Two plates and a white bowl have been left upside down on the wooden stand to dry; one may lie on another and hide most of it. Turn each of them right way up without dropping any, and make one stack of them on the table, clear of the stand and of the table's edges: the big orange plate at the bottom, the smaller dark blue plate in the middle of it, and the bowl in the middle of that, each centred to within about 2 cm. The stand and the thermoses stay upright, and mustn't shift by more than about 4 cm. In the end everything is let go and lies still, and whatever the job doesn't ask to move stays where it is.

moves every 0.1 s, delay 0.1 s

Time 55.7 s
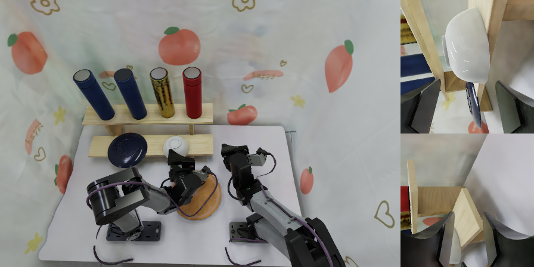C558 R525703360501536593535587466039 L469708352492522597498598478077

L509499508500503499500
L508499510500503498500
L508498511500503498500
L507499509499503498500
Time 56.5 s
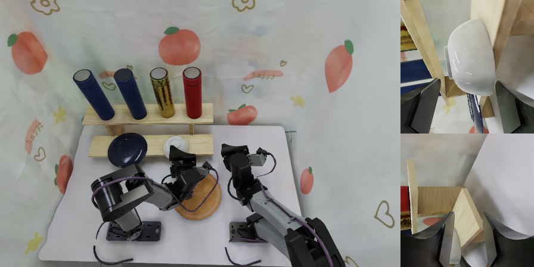C558 R525703360501536593535587466039 L470708356493522597498598478077

L506500501500503498500
L505500501
L503500501
hold
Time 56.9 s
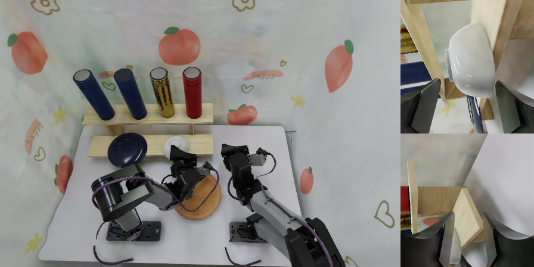C558 R525703360501536593535587466039 L471708356495522597498598478077

hold
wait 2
L499493499501499501500
L499485499502499501500
L499479499505499501491
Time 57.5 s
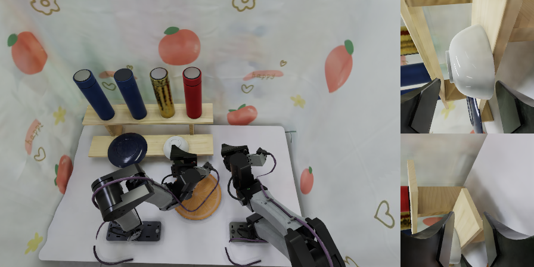C558 R525703360501536593535587466039 L472708356496522598499598478077

L499474498508499501491
L498474500510499501486
L496471502513498499491
L495474505512498499488
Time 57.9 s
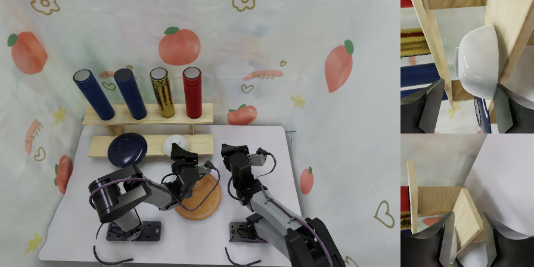C558 R525703360501536593535587466039 L473702357497516599498599484063

L494480506511498500493
L491485507507497501493
L493488507505498500500
L496488501503499499491
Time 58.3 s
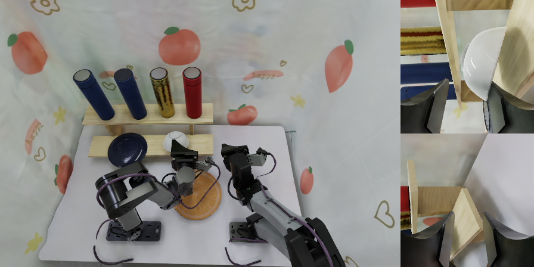C558 R525703360501536593535587466039 L473697360496507600497600493053

L499489496502500499493
L500488494501500499488
L500485494501501499492
L499488495501500499495
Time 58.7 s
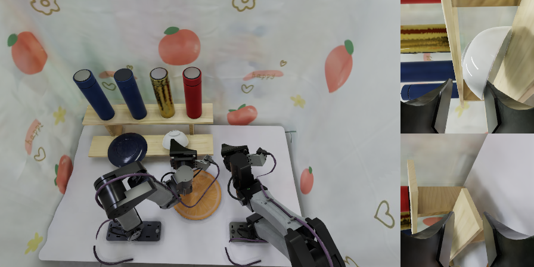C558 R525703360501536593535587466039 L472695360495505600498600494041

L500493495
L501498496
L501498496
L501498496
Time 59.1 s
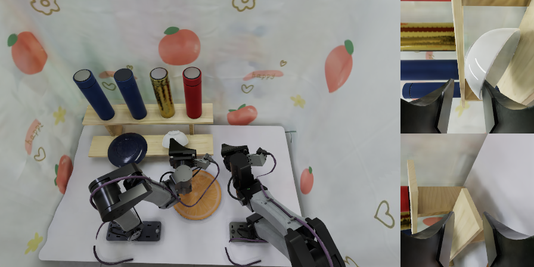C558 R525703360501536593535587466039 L471693360495504600499600496039

L500498496
L500497496
L499497497
L499498498
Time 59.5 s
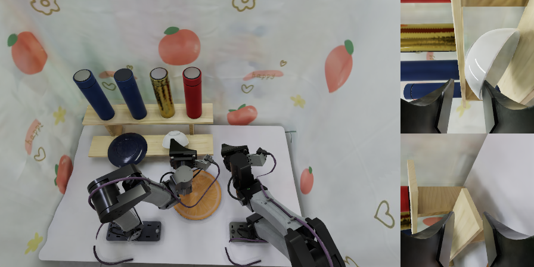C558 R525703360501536593535587466039 L472693360495505600498600495039

hold
hold
hold
hold
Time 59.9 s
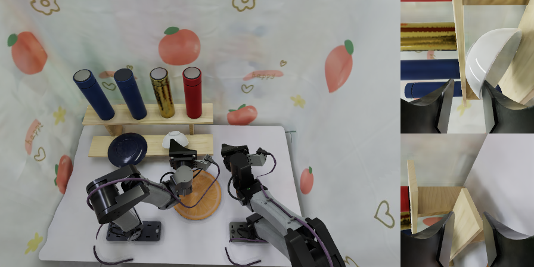C558 R525703360501536593535587466039 L472693359495505600498600495039

L499499505500501500488
L499498509500501500488
L500498513500501500481
L500498515500501500488
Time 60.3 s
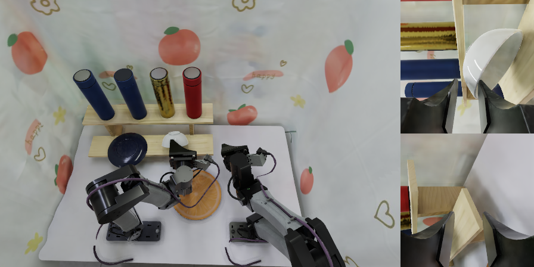C558 R525703360501536593535587466039 L471693359494505600497600495026

L502498513500501499477
L503500509500502500483
L504502507500502500489
L503504505499502501489
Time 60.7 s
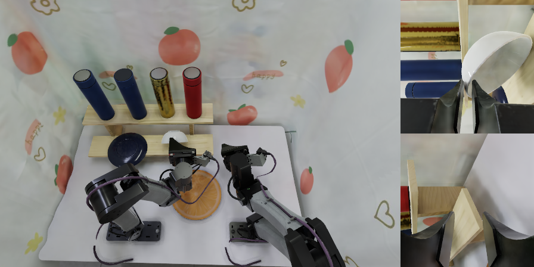C558 R525703360501536593535587466039 L471691362493504600498600496011

L503504505499502500490
L503504505
L503501506
L503498506
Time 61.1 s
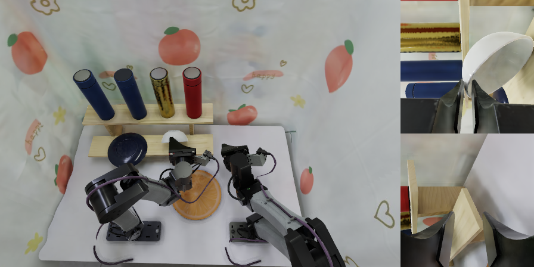C558 R525703360501536593535587466039 L471691362493504600498600496010

L503494504
L503490501
L502483495
L501476490
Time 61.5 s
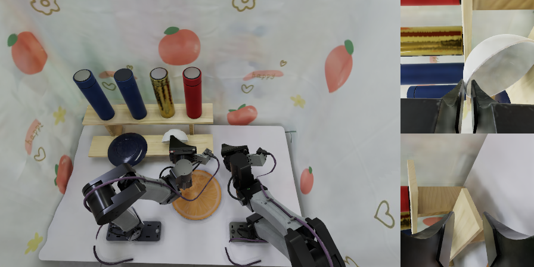C558 R525703360501536593535587466039 L471689364494505600497600495009

L501480491
L503485493
L501492496
L500493497502499497492
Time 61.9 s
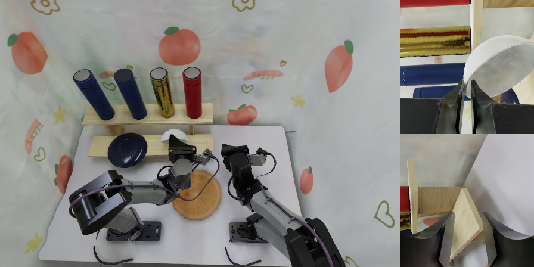C558 R525703360501536593535587466039 L471686362496507600494600493009

L500491498502499496492
L500490498503499496492
L500490498503499496492
L499491498503498496492
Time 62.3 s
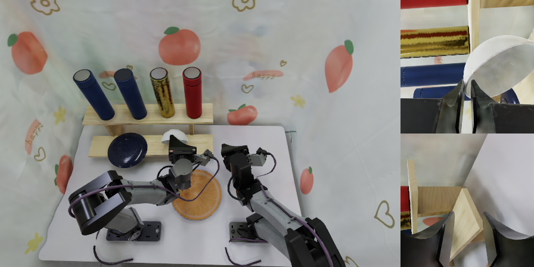C558 R525703360501536593535587466039 L472686362496507600494600493009

L499492499502498496492
L499494500502499497492
L500496500
hold
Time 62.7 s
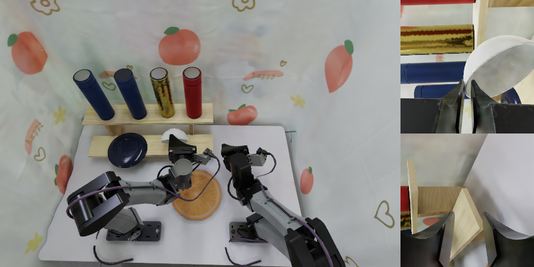C558 R525703360501536593535587466039 L472684361495505600496600494009

hold
hold
hold
hold
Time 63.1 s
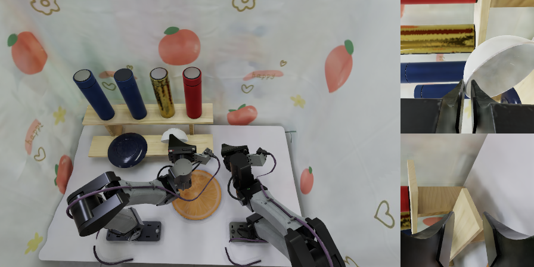C558 R525703360501536593535587466039 L471683361495505600497600495008

hold
hold
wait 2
L495495490
L491489480498500500492
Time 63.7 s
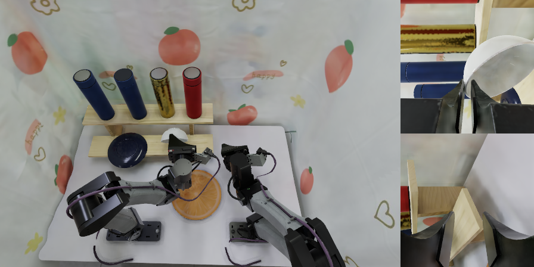C558 R525703360501536593535587466039 L472683361495504600498600495008

L481483480497499499492
L471486485493497500492
L463495497489496502492
L462500505486496503492
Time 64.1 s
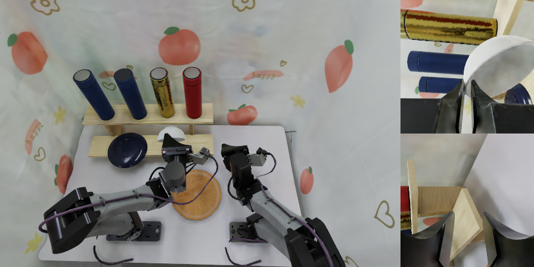C558 R525703360500536593535587466039 L467673355496502600508600499008

R485498505501499500500 L464501510485497502492
R471496509501497501500 L471503509484500500492
R460491514503496502500 L476506507484501500492
R470488513504498503500 L484510505486502501492
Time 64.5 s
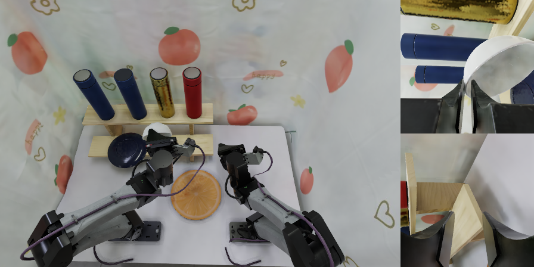C558 R520704361498537593537586466039 L455667358489509599512599492008

R471487511505500504500 L483509503486502499492
R467487511506500505500 L478505501485501498492
R458491510505498505500 L471498501486499495492
R470492508504500505500 L478498499489500496492
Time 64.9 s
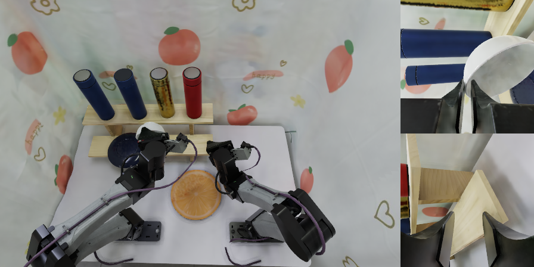C558 R510703363493536593539587469039 L449668359489519598514597482008

R470491506505500506500 L479500497487500495492
R466491505505500506500 L477502496484501495492
R457495503505499506500 L470496496483499493492
R468495503504500505500 L477498495486499495492
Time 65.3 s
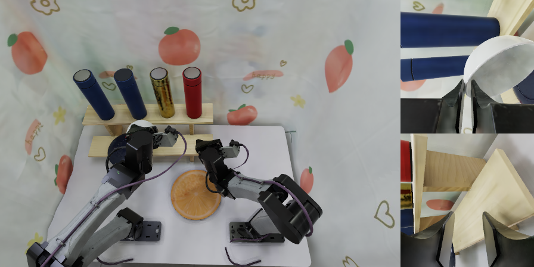C558 R497702365487533594538589474039 L439663360487529595522594474008

R470494501504501506500 L481500494485501494492
R467494499504500507500 L480502494482501493492
R458497496504499507500 L473498495480500491492
R468499496503500506500 L481500495484500492492
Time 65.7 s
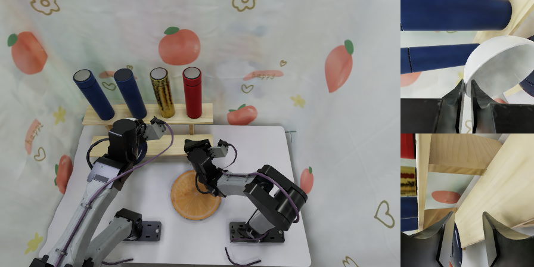C558 R485702365483530594536591478039 L430658359485539591529590466008

R470498495504500507500 L484503492484502491492
R468498493504500507500 L483505490482502491492
R459499490504499508500 L476499490481500489492
R468499492503499507500 L483499491485501491492
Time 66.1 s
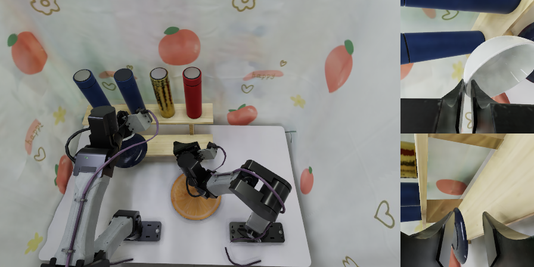C558 R476702363479526594533592481039 L423654359485549586536584459008

R471499491503500508500 L486502490485503491492
R470501489503500508500 L484504488483503489492
R461503483503499508500 L477500488482502488492
R470503486502499507500 L484502489486502490492
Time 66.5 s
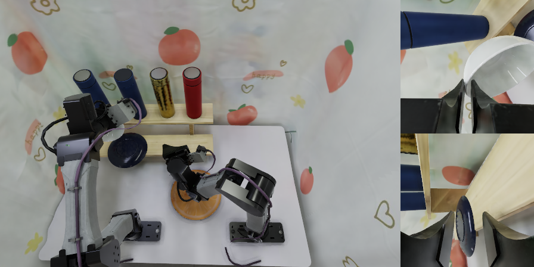C558 R462703359473522594528595486039 L411648357485559579547575453008

R473502485502500508500 L500509490489505492492
R472503484502500509500 L510515490491506494492
R464506478502499509500 L510513493493505495492
R473507481501499507500 L507510495494504496492
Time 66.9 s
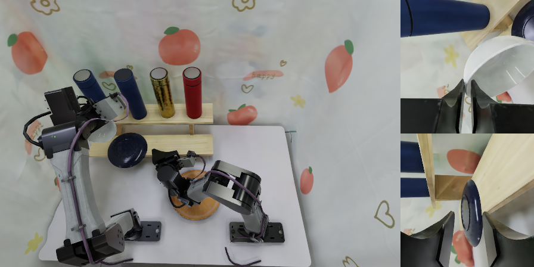C558 R452703354468518593523597490039 L407647355487565575550569449008

R475507481501500508500 L506508496495503497492
R475507480501500509500 L505508496495503497492
R470510476501499509500 L504506497496502497492
R476510478501499507500 L502504498498502498492
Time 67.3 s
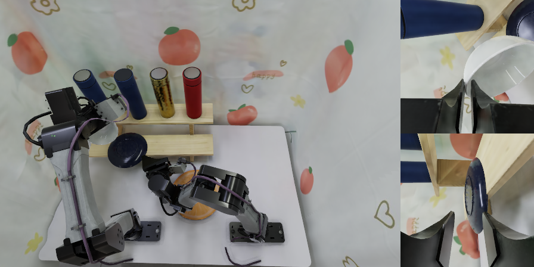C558 R444705349465514592517598492039 L408649355490567574550567446008

R482511485500500507500 L501502499
R486512491500501506500
R486515492500500505500
R488515491499500504500
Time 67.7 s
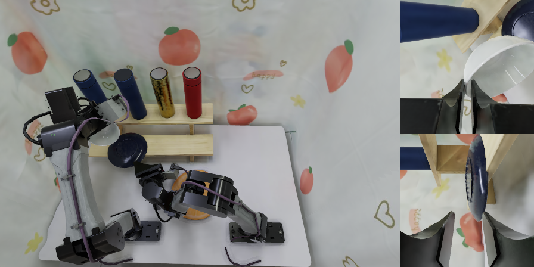C558 R435707344461510592511599494039 L410650355493568573550565443008

R490514491499500503500
R491511492499500503500
R492512492
R493514492499500502500
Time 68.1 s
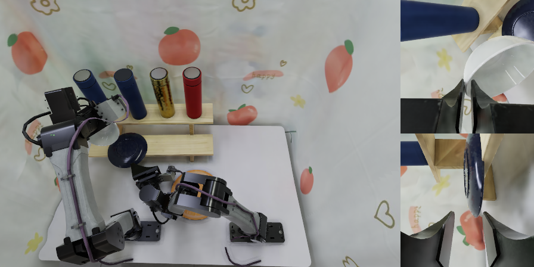C558 R432709343460509591508600494039 L409650355493568573550565443008

R493515492
R494514492499500502500
R496512493
R498510493
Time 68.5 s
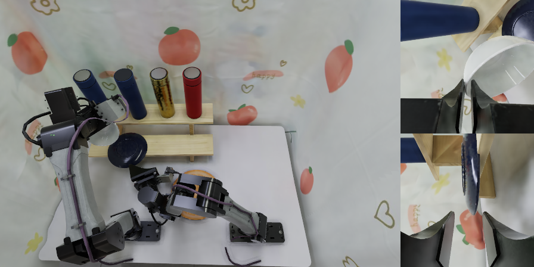C558 R430711342459508591506600494039 L409650355493568573550565443008

R499509494
R499509494
R500510494
R500510494
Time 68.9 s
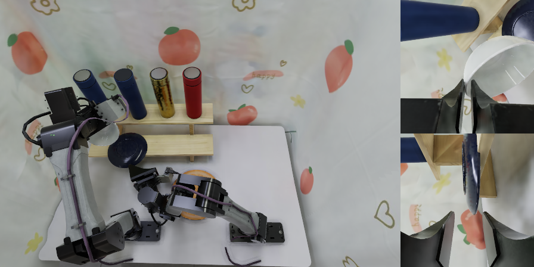C558 R429711342459507591505600494039 L409650355493568573550565443008

R500510495
R501507497
R501503499
hold
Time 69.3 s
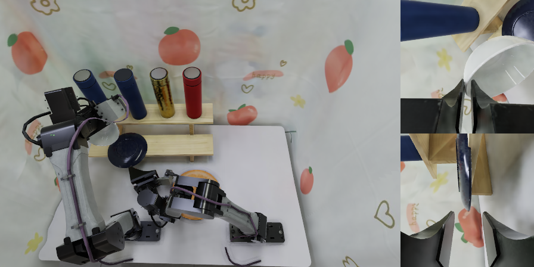C558 R429713340459508591505600493039 L409650355493568573550565443008

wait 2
R498499504
R495498509
R493498515
R492501519
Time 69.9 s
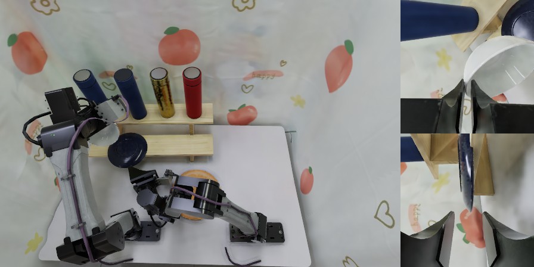C558 R428712341460507591503600494039 L409650354493569572551565443008

R493507522499499496500
R493510524499498495500
R492511524499498494500
R491512522499497494500
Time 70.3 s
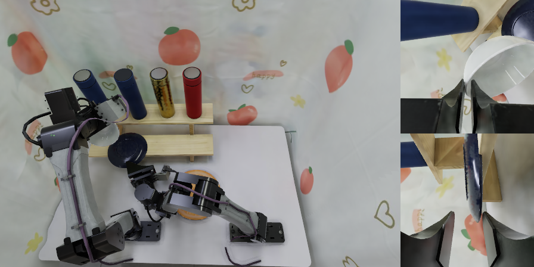C558 R426710346461506592500600494039 L409650354493569572550565443008

R493506516499497494484
R495500511500497494484
R497494507501498495486
R497485507503498497495
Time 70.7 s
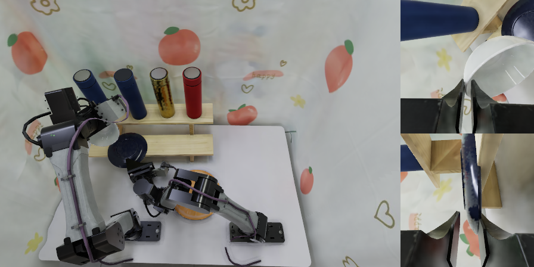C558 R424711350460507592502600493022 L409650354493569572550565443008

R497478508504498498491
R497472509505498499494
R496467510505498501483
R496461512506499502486
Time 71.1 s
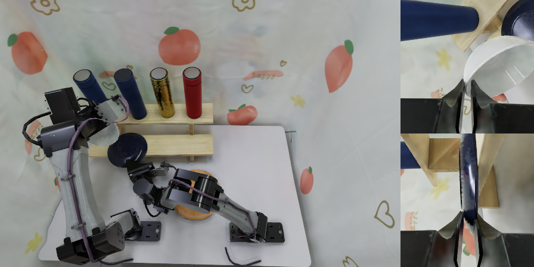C558 R424712350460507591505600494014 L409650354493569572550565443008

R497460511505499502489
R499462510504499501491
R501462505503499500492
R502462501503498499493
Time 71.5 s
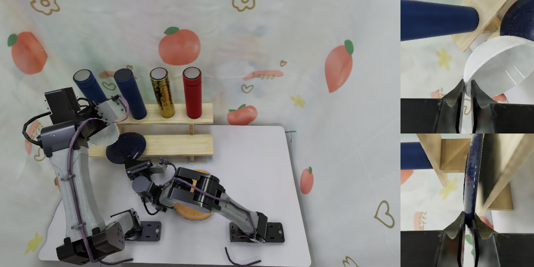C558 R423705351460503592501600497008 L409650354493569572550565443008

R502469501502498498494
R502474501502498498494
R502476502
R502477502
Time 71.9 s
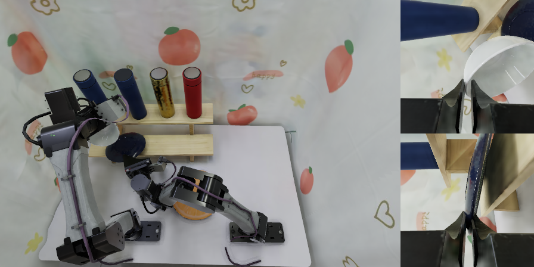C558 R423703351460504592503600497007 L409650354493568573550565444008

R503477502
R502476502
R502478501
R501479502502499503494
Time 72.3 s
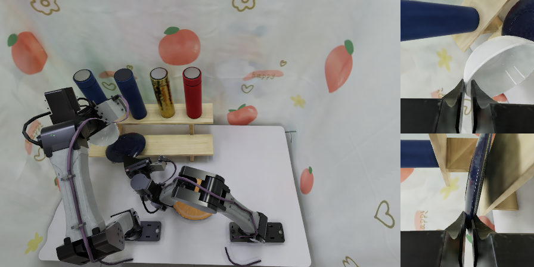C558 R423701351459505591506600498007 L409650355493568573550565444008

R501483503502500504494
R501487503501501504494
R501491502501501504494
R500493501501501504494
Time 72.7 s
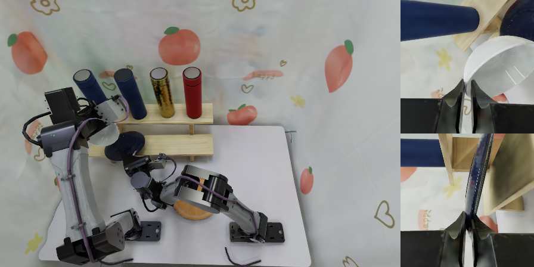C558 R423699351458504591506600499007 L409650355493568573550565444008

R500493500501501503494
R500493500501501503494
R500494500501500503494
R499494500501500503494
R499495500
R500497500
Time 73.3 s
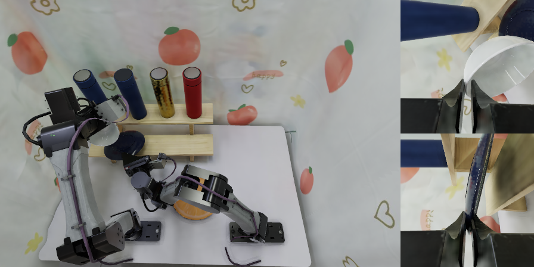C558 R423697351458502591504600499007 L409650355493568573550565444008

hold
hold
hold
hold
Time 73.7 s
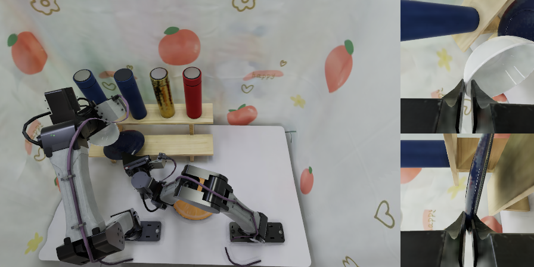C558 R423697351458502591503600500007 L409650355493568573550565444008

hold
R496499488500496495494
R493496476501493491494
R492496464502489485494
R490500452503485478494
R489509448504483473494
R491517451505482470494
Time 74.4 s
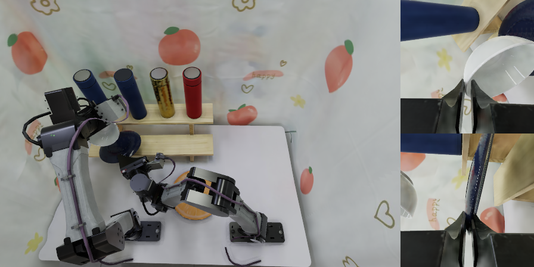C558 R422689343452501588510599504007 L409650355493568573550565444008

R495523458506484468494
R498525463507485467494
R499525466508485467494
R500524468510485468494
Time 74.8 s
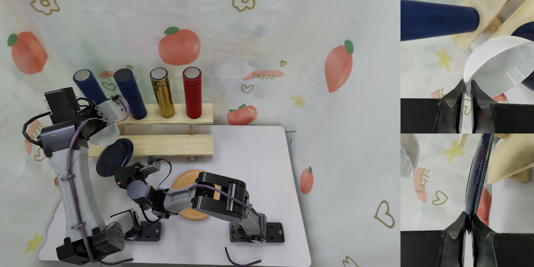C558 R421688332441507580530594514007 L409650355493568573550565444008

R501524472511486468494
R502524475512486468494
R503524480513487468494
R503521483514487469494
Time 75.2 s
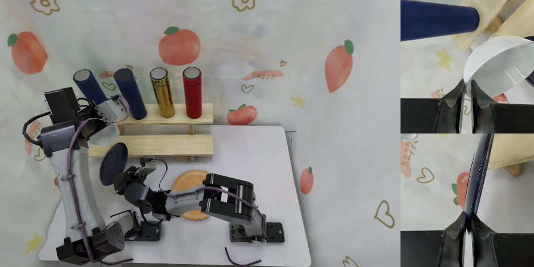C558 R420689326435512575546584527007 L409650355493568573550565444008

R502518487515488470494
R501514490516488471494
R500509494516488473494
R499504497517488474494
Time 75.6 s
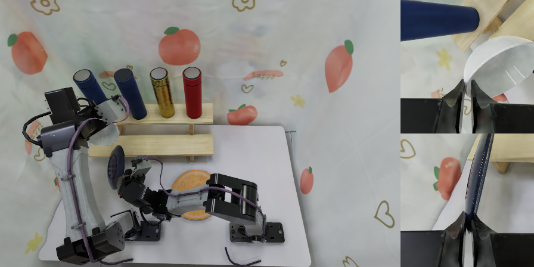C558 R421694324431521569564563545006 L409650355493568573550565444008

R500500500517489475494
R502499502518490475494
R505500502518491474494
R508501503518491474494
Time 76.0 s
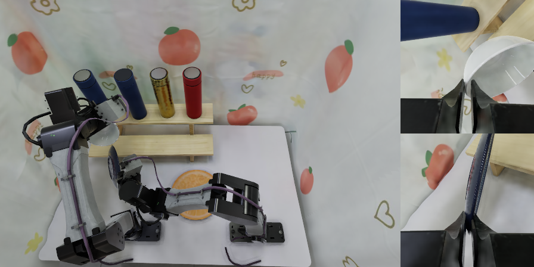C558 R421694323428525565569540560006 L409650355493568573550565444008

R512501503517492473494
R516501502517493473494
R523501500517495472494
R529502497517496472494
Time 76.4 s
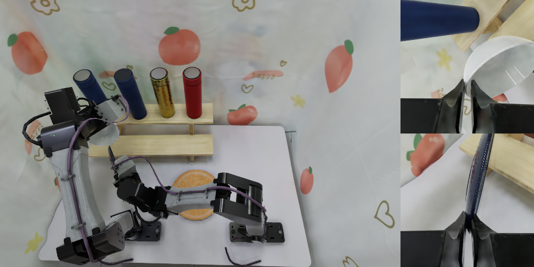C558 R424693323429529564570518569006 L409650355493568573550565444008

R539504494515500473494
R546508490514504473494
R548515488511505475494
R551524488510507474494
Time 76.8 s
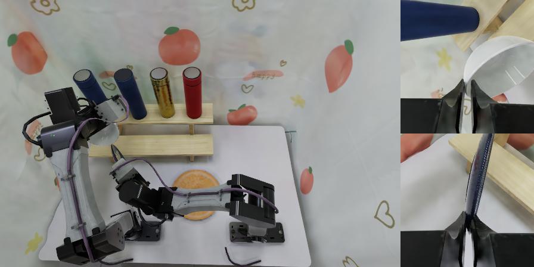C558 R432689322433532567569494572006 L409650355493568573550565444008

R555529490510509474494
R558530489510510474494
R546524493508508478494
R546524494509507477494
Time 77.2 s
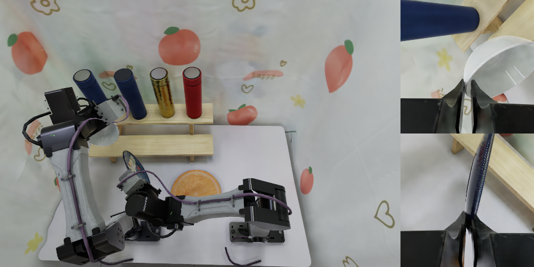C558 R444693317441537572569478569006 L409650355493568573550565444008

R549526493510507476494
R551529492510506474494
R554532490511505470494
R556532492512504468494
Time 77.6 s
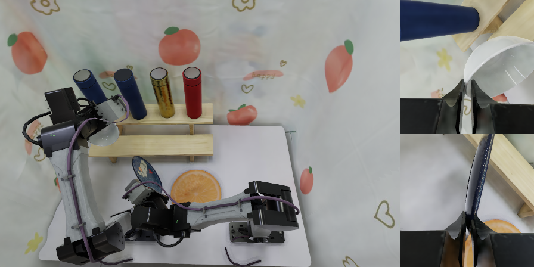C558 R453696313447540575567466566006 L409650355493568573550565444008

R550527495511504472494
R553526496512503470494
R555525497514503469494
R559526496516501466494
